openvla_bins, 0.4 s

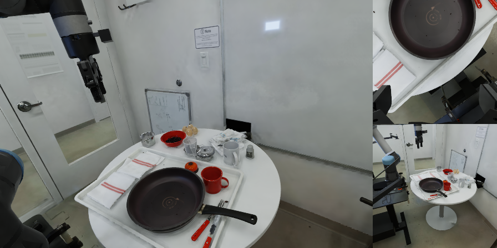R -243 -81 518, 17 89 42, 32 36 -88, 85. Camera 611, -12 -90 -43

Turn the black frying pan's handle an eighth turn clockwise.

180 174 139 109 49 87 230
